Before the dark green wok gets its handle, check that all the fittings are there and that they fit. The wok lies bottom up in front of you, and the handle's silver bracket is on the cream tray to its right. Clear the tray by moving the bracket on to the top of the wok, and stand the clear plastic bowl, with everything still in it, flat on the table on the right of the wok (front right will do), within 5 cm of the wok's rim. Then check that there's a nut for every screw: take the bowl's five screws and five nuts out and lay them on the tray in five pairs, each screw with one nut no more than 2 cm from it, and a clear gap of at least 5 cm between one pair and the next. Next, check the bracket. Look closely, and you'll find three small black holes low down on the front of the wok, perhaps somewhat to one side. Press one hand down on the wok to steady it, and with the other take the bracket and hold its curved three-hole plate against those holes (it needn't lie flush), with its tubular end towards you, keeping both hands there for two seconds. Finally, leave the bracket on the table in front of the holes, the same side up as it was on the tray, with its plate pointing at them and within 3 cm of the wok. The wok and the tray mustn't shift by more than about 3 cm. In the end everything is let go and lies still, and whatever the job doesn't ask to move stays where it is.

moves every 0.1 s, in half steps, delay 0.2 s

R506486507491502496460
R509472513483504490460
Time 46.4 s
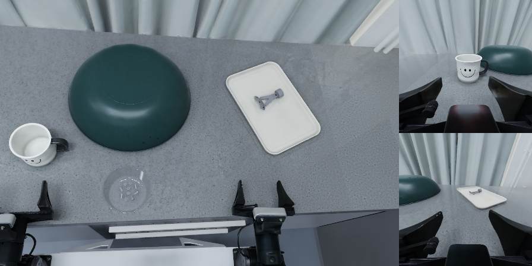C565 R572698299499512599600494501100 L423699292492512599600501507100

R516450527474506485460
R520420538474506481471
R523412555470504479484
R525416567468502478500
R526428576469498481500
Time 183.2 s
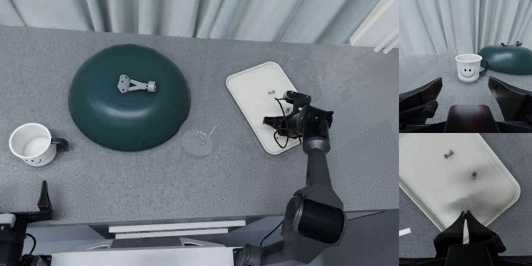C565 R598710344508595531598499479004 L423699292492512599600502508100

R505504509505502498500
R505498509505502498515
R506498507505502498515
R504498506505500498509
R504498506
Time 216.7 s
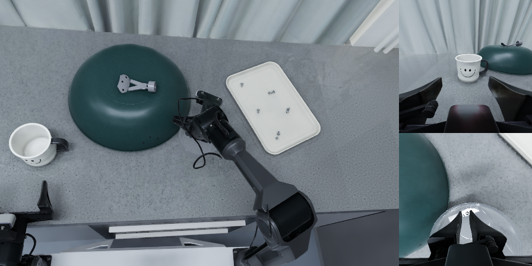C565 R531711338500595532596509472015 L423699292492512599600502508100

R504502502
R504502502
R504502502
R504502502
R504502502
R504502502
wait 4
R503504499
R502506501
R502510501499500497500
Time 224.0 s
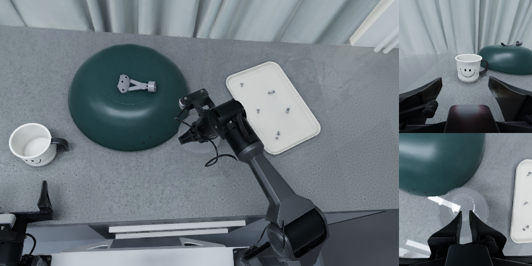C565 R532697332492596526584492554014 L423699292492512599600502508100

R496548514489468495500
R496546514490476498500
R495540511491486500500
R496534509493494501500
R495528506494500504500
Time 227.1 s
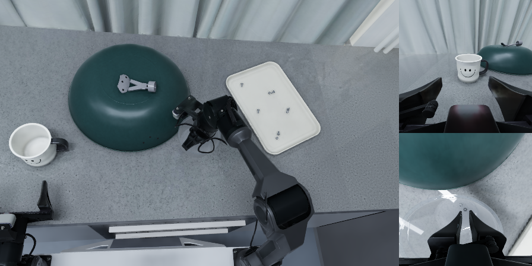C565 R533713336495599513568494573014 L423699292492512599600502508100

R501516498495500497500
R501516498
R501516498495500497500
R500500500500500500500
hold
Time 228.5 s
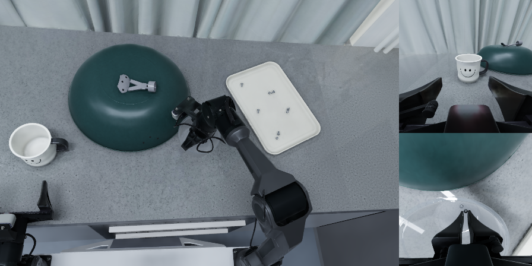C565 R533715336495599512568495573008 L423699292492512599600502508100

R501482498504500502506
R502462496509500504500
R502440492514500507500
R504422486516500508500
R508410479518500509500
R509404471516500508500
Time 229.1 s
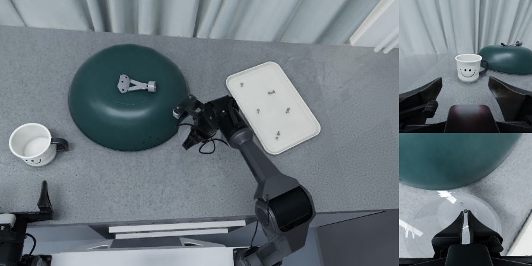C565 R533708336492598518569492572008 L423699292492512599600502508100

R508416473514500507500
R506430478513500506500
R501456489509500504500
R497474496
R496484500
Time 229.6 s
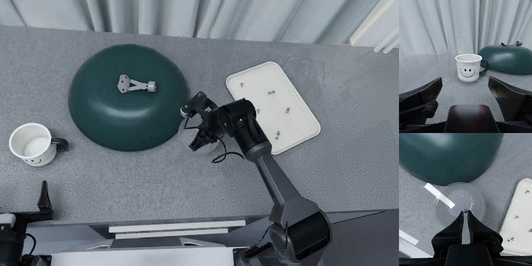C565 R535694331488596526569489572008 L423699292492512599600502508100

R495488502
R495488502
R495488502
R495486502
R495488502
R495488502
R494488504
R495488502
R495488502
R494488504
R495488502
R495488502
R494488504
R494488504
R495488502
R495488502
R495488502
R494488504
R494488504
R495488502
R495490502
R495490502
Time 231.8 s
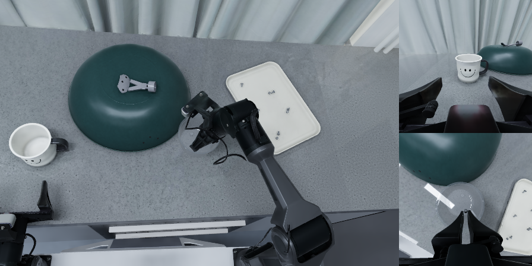C565 R535693331488596526569489572008 L423699292492512599600502508100

R515492511503510504500
R535494523504522506500
R558494536506534507500
R570494544506540510500
R552496536507530508500
R554498537507532508500
R558498541506534510500
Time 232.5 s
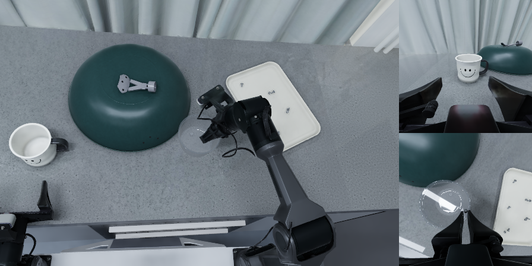C565 R546693337491595530582490557008 L423699292492512599600502508100

R550498535506530507500
R554500539506532507500
R560498546507536508500
R549496541507530508500
R555494544509532509500
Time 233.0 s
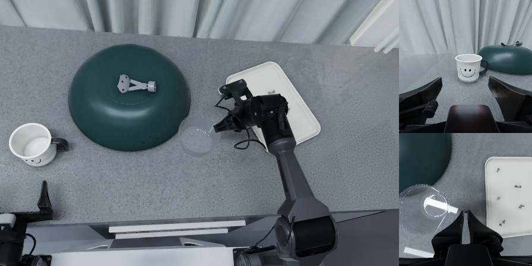C565 R557693342494594532592492538008 L423699292492512599600502508100

R561494549509534509500
R551494542510528507500
R555494544510532507500
R562492547509536509500
R553490543508530506500
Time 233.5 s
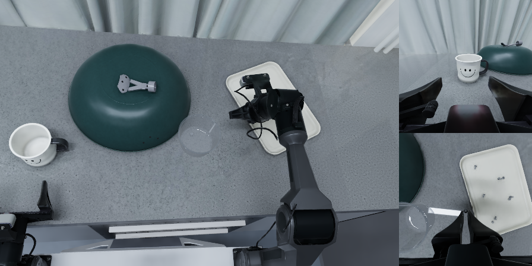C565 R569694348498594535598496517008 L423699292492512599600502508100

R555504542508530506500
R557518543506532507500
R546542538502526505500
R530558530498518504500
R514556522499508502500
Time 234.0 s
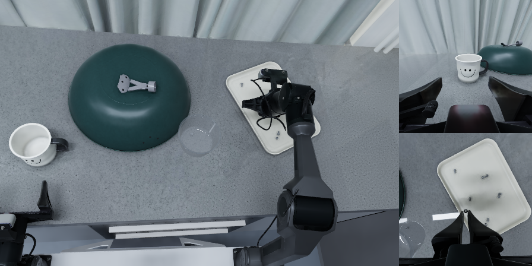C565 R580699355502594534600500495008 L423699292492512599600502508100

R506548516500504500500
R505534513
R504524511
R504510511
R503500508
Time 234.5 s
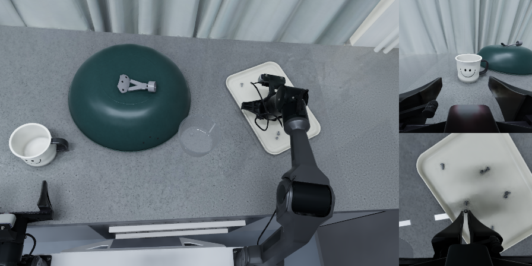C565 R581710356502595531600501492008 L423699292492512599600502508100

R503494508504500500514
R503492508504500500508
R503492508
R503490508
R503490508
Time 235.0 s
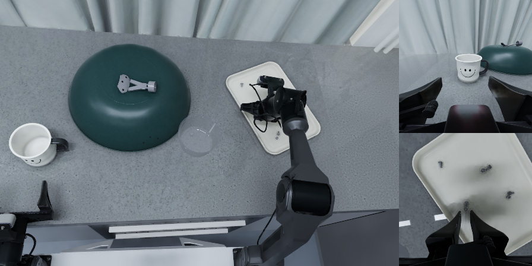C565 R581711356502595530600501492016 L423699292492512599600502508100

R504490506
R503490508
R504460506507500499500
R503432504510500498500
R479408492510494498500
R458394482510488498500
R435418474507482499500
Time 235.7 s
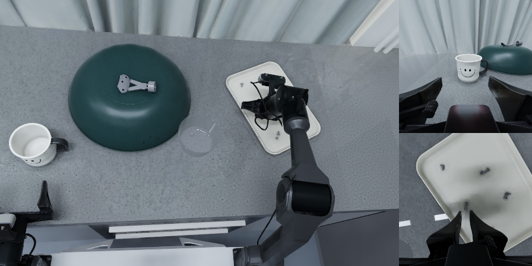C565 R581706356502595532600501492016 L423699292492512599600502508100

R419446470503476499500
R419468470501476498500
R419476470501476498500
R420480468501474498500
R422482468499476497500
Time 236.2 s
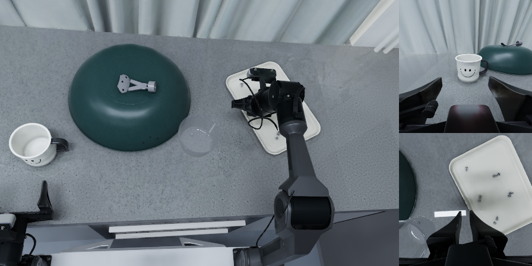C565 R564695350496595532600501508016 L423699292492512599600502508100

R422484468499476497500
R421484467501474498500
R424482468503476499500
R424484468503476499500
R421486467503476499500
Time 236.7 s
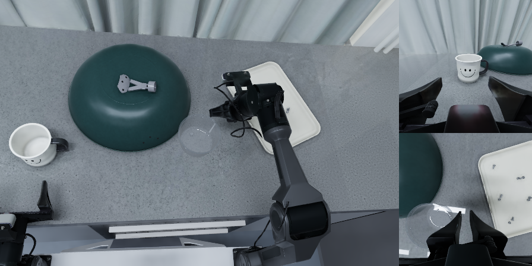C565 R549693344491595529597501524016 L423699292492512599600502508100

R424488468504478500500
R428506470499478497500
R432524476495480496500
R446530483494484495500
R468548493494490495500
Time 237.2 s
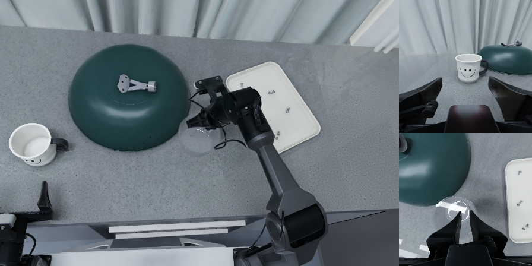C565 R533693338486595527591502540016 L423699292492512599600502508100

R483558503495496496500
R491558509497498496500
R492548512
R494530508
R495524506
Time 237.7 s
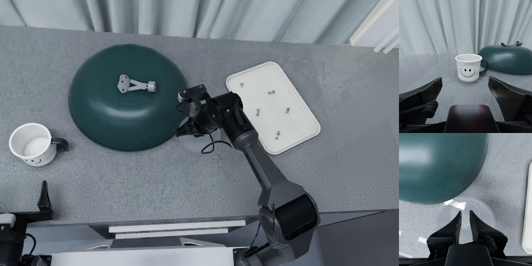C565 R529704337488597520590502544016 L423699292492512599600502508100

R497522505502498496500
R497522505
R497520505
R497518505
R497518505
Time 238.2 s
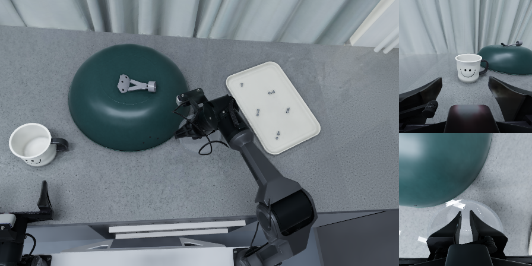C565 R529708337489597520590501544016 L423699292492512599600502508100

R497518505
R497514505
R498508504
R498504504
hold
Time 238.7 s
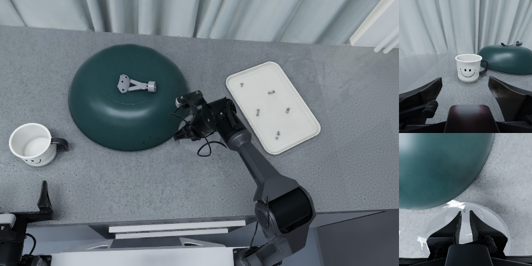C565 R529711337489597520590501544016 L423699292492512599600502508100

hold
hold
hold
hold
hold
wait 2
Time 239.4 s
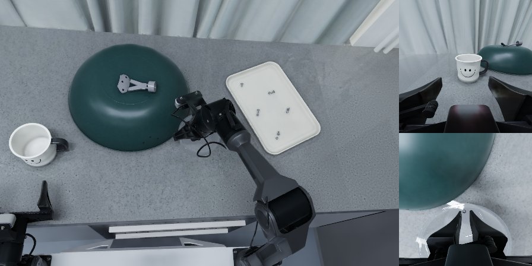C565 R529712338489597521589500545016 L423699292492512599600502508100

hold
R496502498497502501500
R495504497
R496508498496500500500
R496510498
R498510499496500500500
R498510499
R498510499496500500500
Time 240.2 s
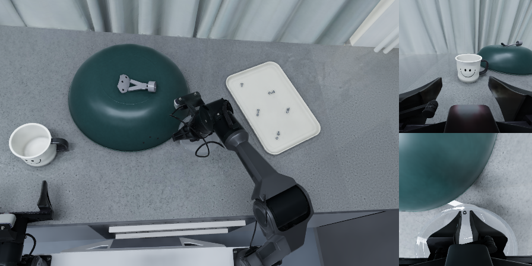C565 R528714338490598519590500544016 L423699292492512599600502508100

R496512498
R500500500500500500500
R500500500
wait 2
R501502498498500499495
R501502498498500499495
R501500498500500500494
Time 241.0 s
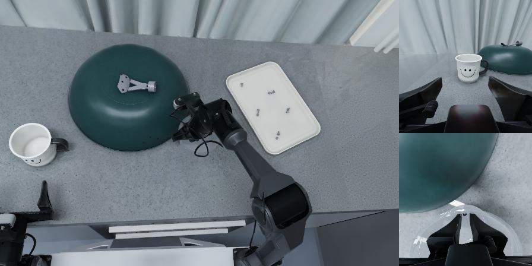C565 R528715338491598519590500544014 L423699292492512599600502508100

R501500498500500500495
R501502498498500499495
R501502498498500499495
R501502498498500499495
R501502498498500499495
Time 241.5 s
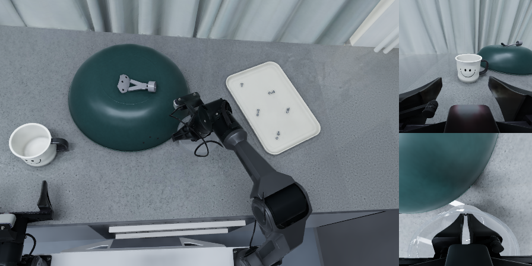C565 R528715338491598519590500544007 L423699292492512599600502508100

R501500498498500499506
R502480496503500504500
R502460496508500506500
R503438488511500505500
R507422481513500506500
R513410468508500506500
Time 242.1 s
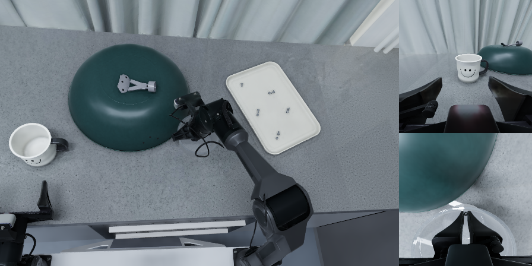C565 R529710337489597523590500544007 L423699292492512599600502508100

R518404462505500504500
R516414466
R512428470504500502500
R506456483
R502476492
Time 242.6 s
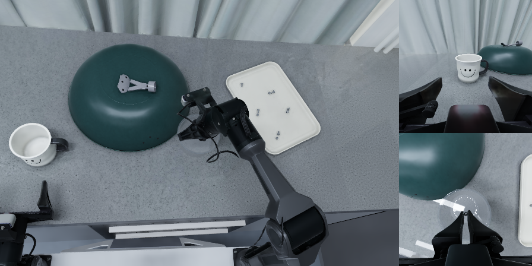C565 R531695332487596525590500544007 L423699292492512599600502508100

R501486498
R500490500
R500490500
R500488500
R500490500
R500490500
R500490500
R500490500
R500490500
R499490502
R499494502
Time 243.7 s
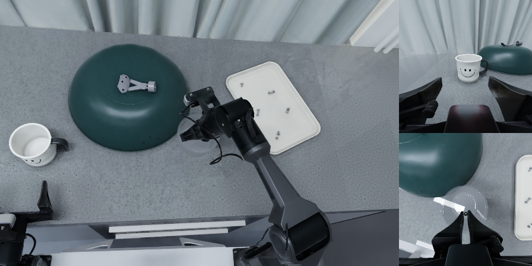C565 R532693331487596526590500544008 L423699292492512599600502508100

hold
hold
hold
R517498524503500499500
R537498548505502498500
R537500548
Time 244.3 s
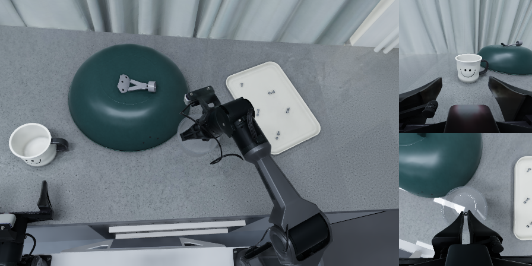C565 R532692331487595527590500544008 L423699292492512599600502508100

R540506555504502497500
R543506563505502498500
R550504572508502497500
R538502556507502499500
R537500557507502499500
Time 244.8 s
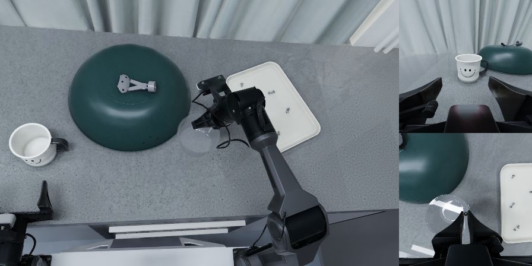C565 R542692343490595530591496542008 L423699292492512599600502508100

R541498564507502499500
R549496574510502498500
R538498556507502499500
R539496554509502500500
R543492563509502500500
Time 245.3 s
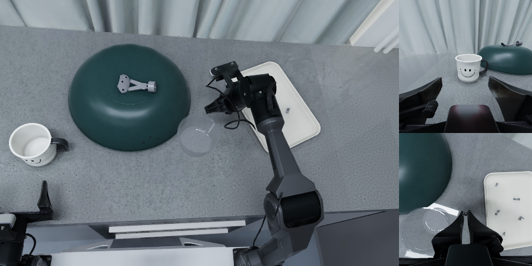C565 R550692354493594534591492540008 L423699292492512599600502508100

R552490573512502499500
R539492554509502500500
R539492549509502500500
R543488558512502499500
R552484567512502497500
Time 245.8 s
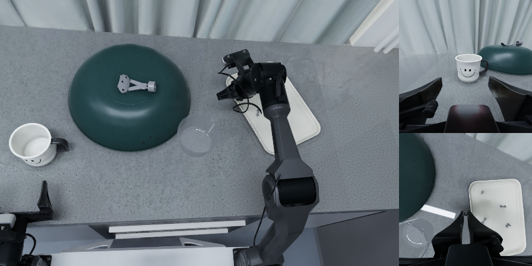C565 R559693366496593538592489539008 L423699292492512599600502508100

R541486548510502498500
R539496548509502500500
R541504553509502500500
R536502546509502500500
R526522530500502500500
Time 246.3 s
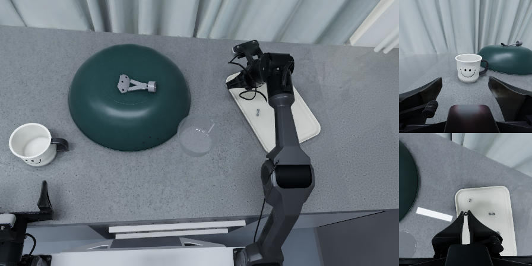C565 R567694378498591541592485537008 L423699292492512599600502508100

R513540519496500500500
R506540512496500500500
R506536507495500502500
R504520506
R504512506
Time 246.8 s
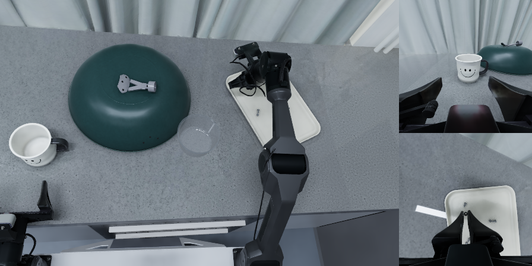C565 R570706381499594535592487537008 L423699292492512599600502508100

R504498506508500502500
R504488506510500502500
R504480506510500502514
R505474504508502502508
R505472504508502502500
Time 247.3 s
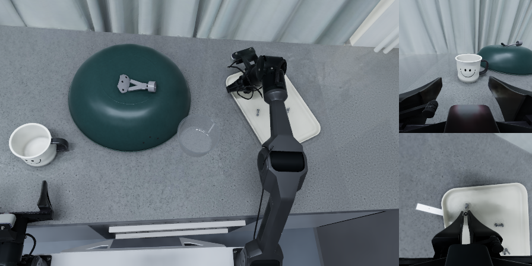C565 R570711381500594534592487537013 L423699292492512599600502508100

R503472504508502502500
R503472504508502502500
R503472504508502502500
R503472504508500502500
R504442502513500502500
R503414499514500502500
R503418499514502502500
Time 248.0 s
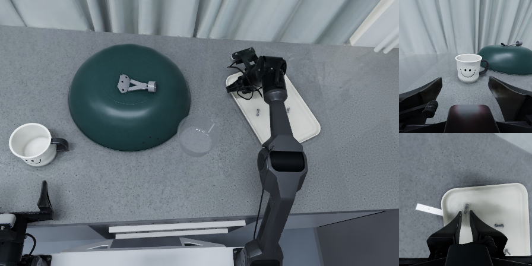C565 R570710382500594534592487537016 L423699292492512599600502508100

R485408489518490504534 L506474505495502491460
R467400482521480508534 L511448510490504484460
R453412478521472508520 L516420517487504476460
R445430476518468509500 L520408523485506471460
R448452480515470510500 L520416523487506472460
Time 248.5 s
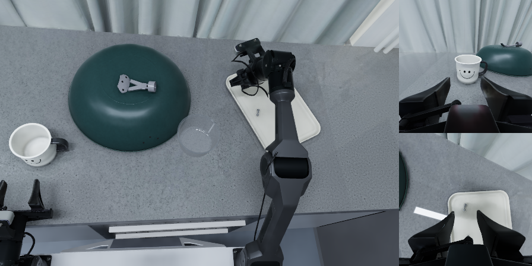C565 R567694380495590544589485543049 L424694293494517598600497507053

R445460485515470510500 L520422527485504471465
R441460485519468511500 L522422533481504471480
R444462487520470509500 L520428532482504474500
R440458487520470509500 L524430538482504472500
R438456486521470512500 L525432545481502471500
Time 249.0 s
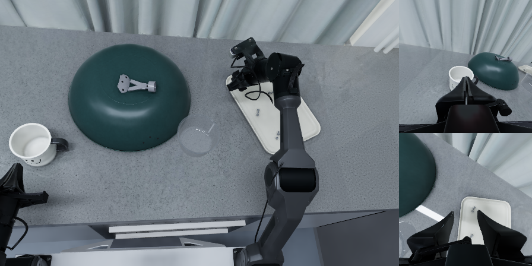C565 R559688375481586547579485559050 L427677298500529596598480506000

R442460488519474511500 L523440540482502474500
R440458487520472514500 L527442546481500475500
R436456485520470514500 L526444552478498476500
R442460486518472513500 L522452548481496480500
R441456485520472514500 L522456551481496480500
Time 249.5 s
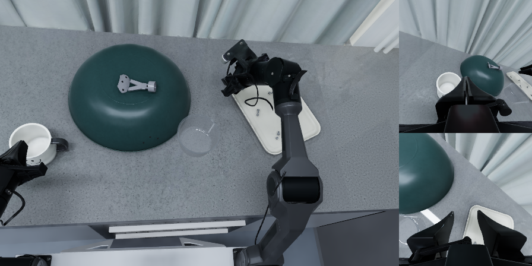C565 R548682372466580549565482574050 L432665309508543590592462510000

R435454482519470516500 L528458558477496478500
R442458486517474515500 L523464549480496482500
R440456482517472515500 L529468551480496482500
R435456478518470518500 L533474556476494480500
R441460481515474516500 L529472547482494482500
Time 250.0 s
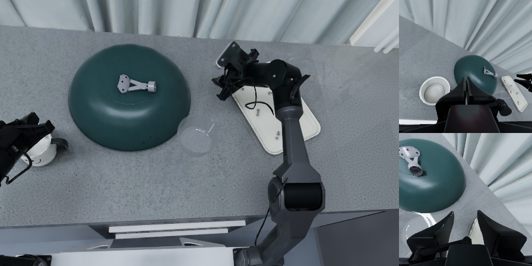C565 R540677369455575549552478582050 L437661321511555583586453520000

R435458478515472516500 L530480548479492483500
R432454474516470517500 L533486551478492485500
R439456475514472518500 L529486542482492487500
R435456474514470518500 L531492541480490486500
R430460471512468517500 L535496543477490487500
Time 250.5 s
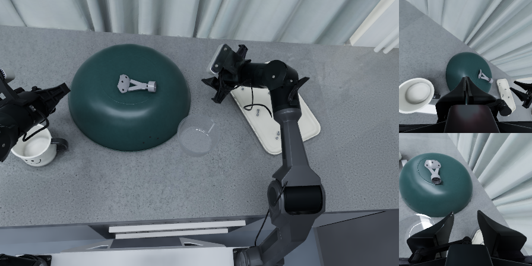C565 R531672365442568546537472588050 L444661335514567573578447533000

R434462475511470514500 L532494535479490488500
R421468476507470512500 L532502531480490491500
R409476477505470513500 L534506532478488490500
R407484478501472512500 L531504528480490491500
R406496484496480509500 L525506527485492495500
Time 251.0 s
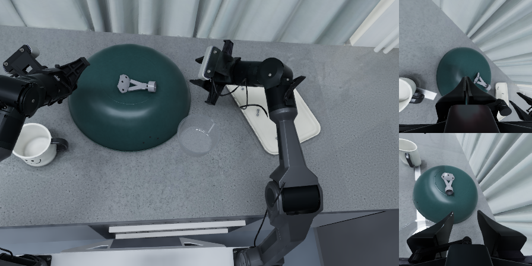C565 R520668361433564539520465592050 L452667348515578561571448548000

R411502491492488507500 L517502524490494498500
R420506495490494506500 L516496518495496497500
R434508495488498506500 L510488511
R450502494490498506500 L505476498500498500500
R458498495492498507500 L502468492
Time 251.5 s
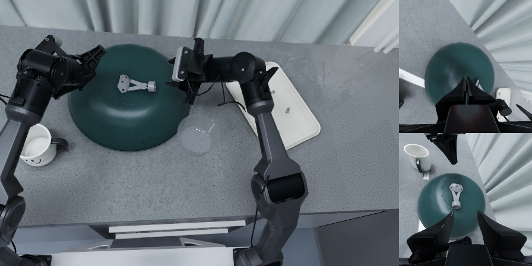C565 R504671360431566531510467594050 L458677359515584553567452557000

R464496496494500508500 L501462489
R465496494494500508500 L497460488
R467494495494500508500 L496458485504500502500
R467492495494500508500 L496456485
R469492496497500507500 L496454485
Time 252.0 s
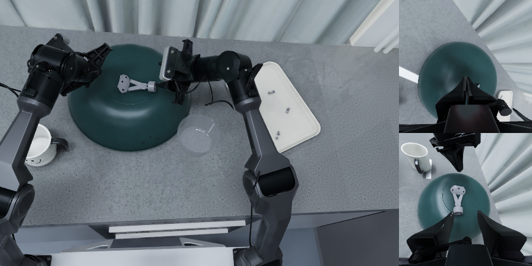C565 R499674360433569528510471595050 L459681364515585551567454558000

R469492494495498506500 L497456483
R474490494497498507500 L494454480
R479486492496498509500 L494450475
R484484492498498510500 L494444475
R484480492499498511500 L493442472
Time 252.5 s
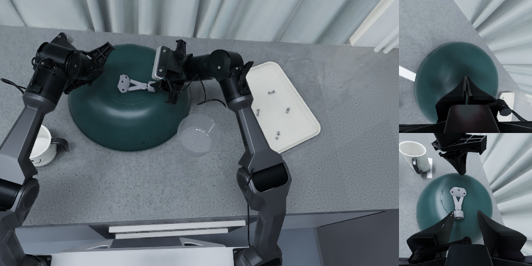C565 R497676361434570527510473596050 L460684365514585550567454558000

R485480490499500511500 L493440472
R486480491499500511500 L493442472
R486480493499500511500 L493442472
R486476493499500511500 L493442472
R486476493499500511500 L493442472
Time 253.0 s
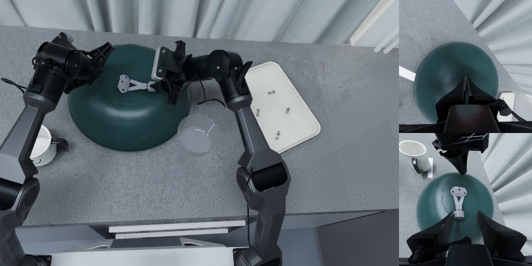C565 R497677361434571526510473596050 L460683366514585550567454558000

R486476493501498512500 L491442472
R484476492501498512500 L492442470
R484476492502498510500 L492442470
R484476492499498511500 L492444470
R486476493499500511500 L492444470
R486478493499498511500 L492444470
R486480491499498511500 L494442471
